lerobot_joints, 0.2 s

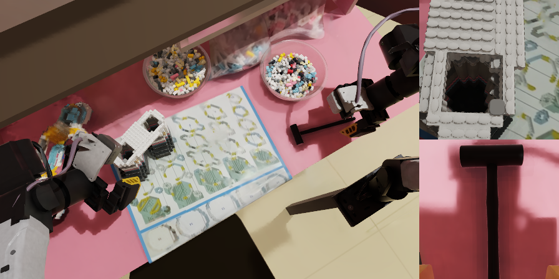R joints -24 76 42 -63 -29 -101, 187 -303 70, 11 50 -86, 97 -24 -2, 59. L joints -3 91 63 -46 40 56, 321 190 124, 19 -64 -74, -92 -39 10, 93. Camera 123 84 728, 25 -14 -96, -50 -87 0
{"right_j1.pos": -24.2, "right_j2.pos": 75.7, "right_j3.pos": 42.1, "right_j4.pos": -63.2, "right_j5.pos": -29.5, "right_j6.pos": -101.1, "right_grip.pos": 63, "left_j1.pos": -2.9, "left_j2.pos": 90.8, "left_j3.pos": 62.6, "left_j4.pos": -45.6, "left_j5.pos": 39.8, "left_j6.pos": 56.2, "left_grip.pos": 99}

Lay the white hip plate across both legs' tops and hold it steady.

{"right_j1.pos": -25.8, "right_j2.pos": 74.6, "right_j3.pos": 47.3, "right_j4.pos": -68.8, "right_j5.pos": -28.8, "right_j6.pos": -103.5, "right_grip.pos": 64, "left_j1.pos": 1.4, "left_j2.pos": 84.6, "left_j3.pos": 67.4, "left_j4.pos": -52.9, "left_j5.pos": 43.0, "left_j6.pos": 63.2, "left_grip.pos": 100}
